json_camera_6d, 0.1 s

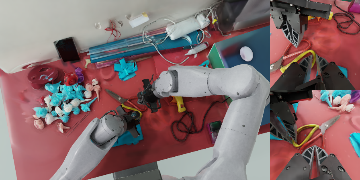R 17 52 1282, -52 33 79, -26 -94 22, 0. L 11 120 1270, 48 -11 87, 54 82 -19, 10. Camera 1274, 0 -23 -97
{"right": {"position": [0.017, 0.052, 1.282], "rotation": [-0.815, 0.091, -0.572, -0.262, -0.939, 0.224], "gripper": 0.000}, "left": {"position": [0.011, 0.120, 1.270], "rotation": [0.695, -0.560, -0.450, 0.537, 0.821, -0.192], "gripper": 0.010}}

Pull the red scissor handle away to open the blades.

{"right": {"position": [0.014, 0.032, 1.289], "rotation": [-0.816, 0.087, -0.571, -0.260, -0.938, 0.228], "gripper": 0.000}, "left": {"position": [0.011, 0.120, 1.270], "rotation": [0.695, -0.561, -0.449, 0.538, 0.821, -0.192], "gripper": 0.000}}
